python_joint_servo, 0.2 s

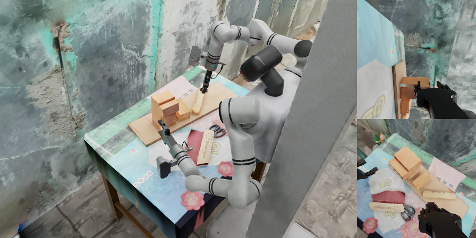R joints 81 89 -114 -85 -107 -107 217, 355 -64 192, 17 2 -98, 57 -82 8, 23. L joints 34 -108 109 90 17 40 -125, 344 236 151, 95 -32 0, 0 0 100, 63. Camera -319 825 1040, 50 -53 -69, -72 -69 0
right.servo_j([1.419, 1.559, -1.982, -1.490, -1.874, -1.859, 3.781])
right.gripper.move(0.023)
left.servo_j([0.596, -1.878, 1.899, 1.573, 0.300, 0.700, -2.174])
left.gripper.move(0.063)

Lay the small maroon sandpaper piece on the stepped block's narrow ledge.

right.servo_j([1.499, 1.589, -1.986, -1.423, -1.877, -1.837, 3.719])
right.gripper.move(0.020)
left.gripper.move(0.064)
